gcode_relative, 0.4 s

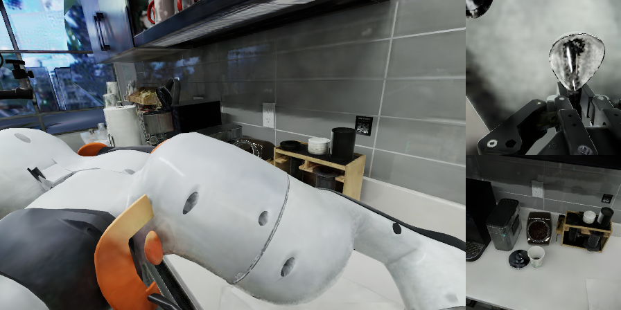R 623 -559 -63, 27 -9 -96, -88 38 -28, 19. Camera 228 -463 445, 51 79 -34, 83 -56 -6

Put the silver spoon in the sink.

G91 G1 X1.7 Y-0.7 Z-41.0 A0.1 B-0.1 C-0.2 S0.0
